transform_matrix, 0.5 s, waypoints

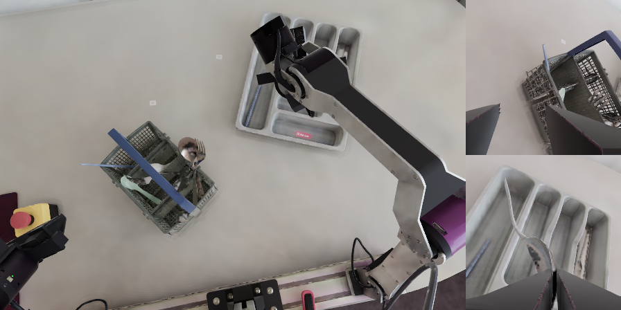R 465 -218 199, 54 -42 -73, -17 -91 39, 3. L 229 308 219, 64 -18 -75, 15 -92 35, 39. Camera 147 -1 762, 26 -5 -96, -19 -98 0
right matrix: 0.821 -0.173 0.543 0.465 0.083 -0.906 -0.415 -0.218 0.564 0.386 -0.730 0.199; gripper: 0.003
left matrix: 0.755 0.154 0.637 0.229 0.338 -0.925 -0.176 0.308 0.561 0.348 -0.751 0.219; gripper: 0.039

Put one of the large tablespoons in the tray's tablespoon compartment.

right matrix: 0.634 -0.626 0.454 0.488 -0.361 -0.759 -0.542 -0.240 0.684 0.179 -0.707 0.117; gripper: 0.000
left matrix: 0.756 0.154 0.636 0.229 0.338 -0.924 -0.177 0.308 0.561 0.349 -0.751 0.219; gripper: 0.040
